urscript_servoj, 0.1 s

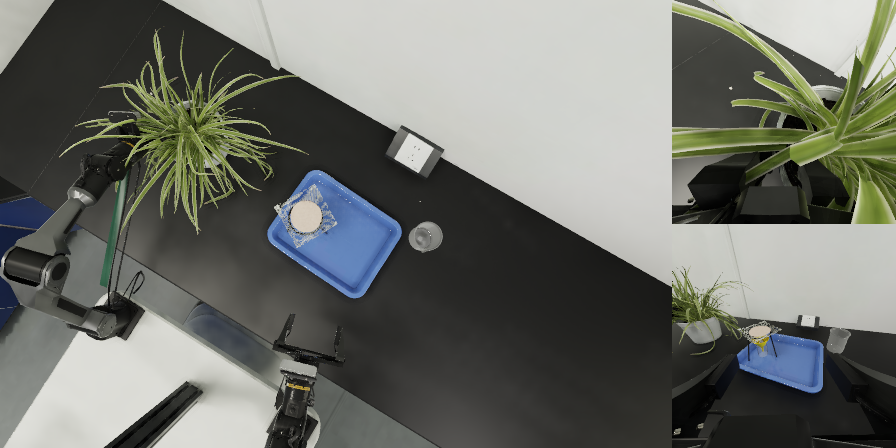R joints 17 63 -18 -3 -26 1, 304 -197 214, 93 30 -20, 31 -95 5, 96. L joints 16 115 -79 -10 16 -5, 515 432 121, 70 16 -69, 40 -89 21, 11. Camera 441 -170 1126, 10 6 -99, 52 -85 0
servoj([0.2908, 1.1073, -0.3212, -0.0541, -0.4572, 0.0221]) # right
rq_move(2) # right
servoj([0.2794, 2.0049, -1.3837, -0.1753, 0.2749, -0.0801]) # left
rq_move(227) # left

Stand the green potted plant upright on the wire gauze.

servoj([0.2738, 1.1350, -0.3145, -0.0666, -0.4450, 0.0818]) # right
rq_move(0) # right
rq_move(255) # left
